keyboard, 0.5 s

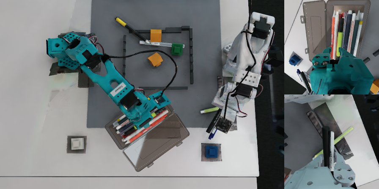R 197 805 92, -3 100 -9, 87 -1 -49, 20. L -26 788 46, 14 97 -20, -59 24 77, 15. Camera 863, -4 99 16, 100 4 0

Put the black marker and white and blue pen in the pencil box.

R> a7 r11 i1 x20 L> a2 r4 w13 i1 e2 x1
